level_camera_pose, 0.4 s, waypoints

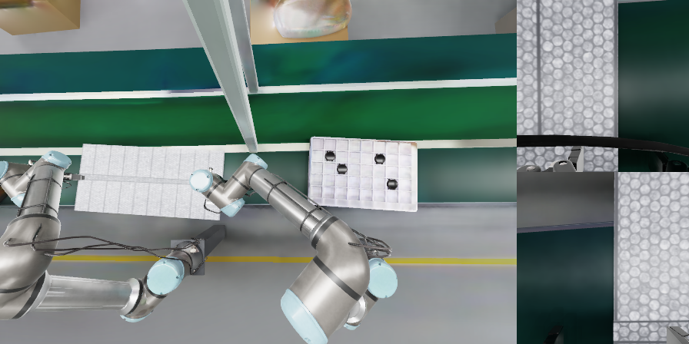R -221 967 34, -1 100 0, -100 -1 6, 88. L -946 967 69, 0 100 0, -100 0 5, 60. Camera 985, -5 99 9, 100 5 0
R445742258499600500400499506088 L263742267500600500400500505060

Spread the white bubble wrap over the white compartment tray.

R445742258500600500400500506048 L263742267500600500400500505020
